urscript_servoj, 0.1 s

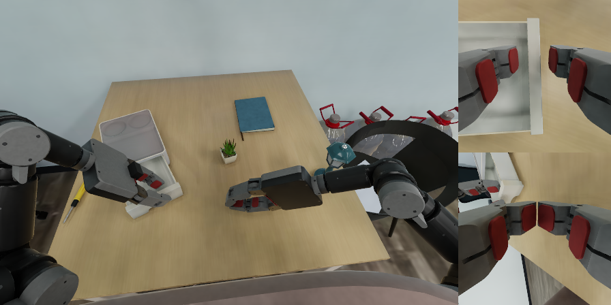R joints -89 78 -132 124 36 -67 -119, 370 -38 73, 20 79 -58, -15 -56 -82, 6. L joints -118 -107 114 -105 -15 117 29, 434 169 62, 15 -40 -91, -94 -35 0, 53. Torso joints 42. Base. Head -7 52. Camera 77 -9 697, 61 -7 -79, -12 -99 0
servoj([-1.5534, 1.3553, -2.2996, 2.1648, 0.6304, -1.1676, -2.0790]) # right
rq_move(241) # right
servoj([-2.0567, -1.8741, 1.9966, -1.8325, -0.2635, 2.0442, 0.5088]) # left
rq_move(128) # left
set_torso([0.042])
set_base([0.000, 0.000, 0.0000])
set_head([-0.1209, 0.8991])

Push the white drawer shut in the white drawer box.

rq_move(242) # right
servoj([-2.1266, -1.9201, 1.9930, -1.8671, -0.2436, 2.1458, 0.3973]) # left
rq_move(37) # left
set_base([0.000, 0.000, -0.0004])
set_head([-0.1198, 0.8981])
